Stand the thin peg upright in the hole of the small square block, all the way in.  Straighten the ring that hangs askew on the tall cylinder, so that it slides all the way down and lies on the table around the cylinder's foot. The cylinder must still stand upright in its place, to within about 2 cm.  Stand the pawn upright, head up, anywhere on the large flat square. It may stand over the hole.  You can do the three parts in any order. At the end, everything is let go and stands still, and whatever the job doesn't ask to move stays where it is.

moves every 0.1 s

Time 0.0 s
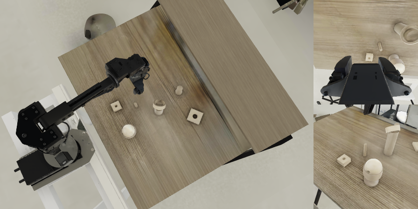C579 R477698304481598494447494585056

R498504498501501496500
R495509496502503492500
R492514492503505488493
R492516488503507485493
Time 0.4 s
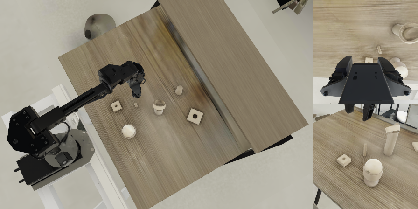C579 R477702302493600500453497588052

R490519486504508483490
R489522486505509481493
R487523485505509481491
R487522486506508481493
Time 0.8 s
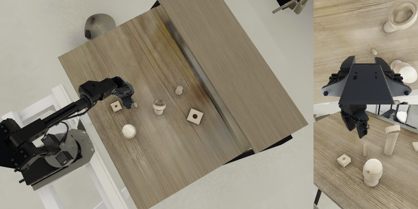C579 R474712296522597506467501594040

R487522486506507482491
R488521487507507483494
R489518490504504488494
R490516492501502493500
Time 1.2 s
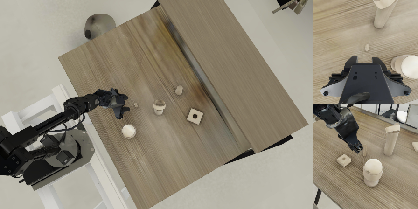C579 R471720291544589509479500598031

R493511496501501495500
R494508497500499497500
R496504499
R497503500
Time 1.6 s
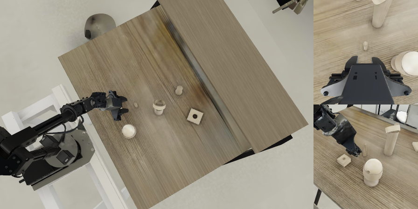C579 R470721290549587510480499598030

R498502500
R498502500
R497502500
R498502500
hold
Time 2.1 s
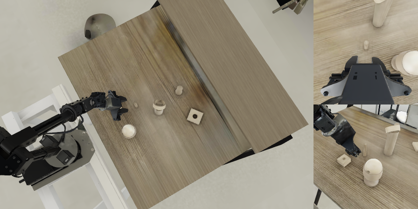C579 R470722290549587511479500598030

hold
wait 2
R509503502501503500500
R519505505501507499500
R520507504500505500500
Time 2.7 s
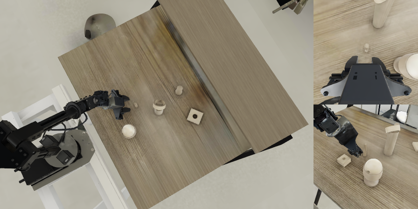C579 R472724292549587509483499599030

R521506503500503500500
R516504501
R512502500
R508500500
